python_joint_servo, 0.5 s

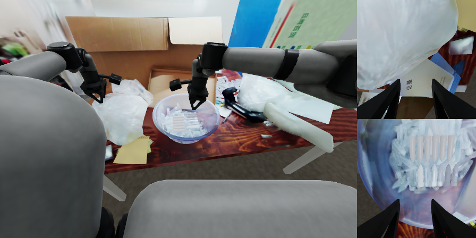R joints -72 29 -64 -105 1 62 -75, 490 -5 222, -1 11 -99, 100 5 0, 41. L joints -47 66 -31 -93 -16 19 -92, 531 413 225, -1 4 -100, -99 -17 1, 40. Torso joints 559. Base. Camera 63 59 572, 70 0 -72, 0 -100 0
right.servo_j([-1.249, 0.499, -1.126, -1.841, 0.022, 1.077, -1.306])
right.gripper.move(0.041)
left.servo_j([-0.817, 1.159, -0.547, -1.618, -0.286, 0.324, -1.599])
left.gripper.move(0.040)
torso.move(0.559)
base.move(0.000, 0.000, 0.000)

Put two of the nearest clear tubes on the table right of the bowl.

right.gripper.move(0.040)
base.move(0.021, 0.001, 0.002)
